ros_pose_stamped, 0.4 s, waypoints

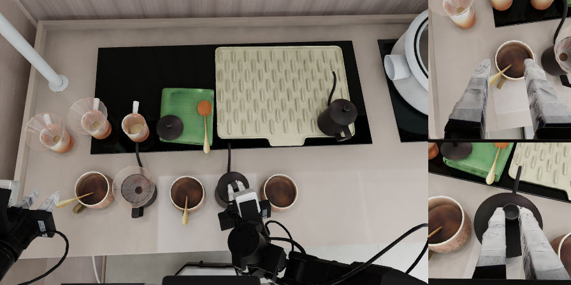R 270 -57 144, 87 24 -43, 27 -96 1, 16. L 240 323 222, 74 -7 -67, -9 -100 0, 33. Camera 154 -1 853, 30 -1 -95, 0 -100 1
right_pose: {position: {x: 0.2698, y: -0.0568, z: 0.1444}, orientation: {x: -0.837, y: -0.116, z: -0.530, w: 0.070}}
right_gripper: {position: 0.0160}
left_pose: {position: {x: 0.2398, y: 0.3231, z: 0.2222}, orientation: {x: 0.914, y: -0.042, z: 0.403, w: 0.019}}
left_gripper: {position: 0.0331}

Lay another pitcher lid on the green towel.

right_pose: {position: {x: 0.4086, y: 0.0173, z: 0.1289}, orientation: {x: -0.818, y: -0.195, z: -0.527, w: 0.122}}
right_gripper: {position: 0.0000}
left_pose: {position: {x: 0.2399, y: 0.3231, z: 0.2223}, orientation: {x: 0.914, y: -0.042, z: 0.403, w: 0.018}}
left_gripper: {position: 0.0340}
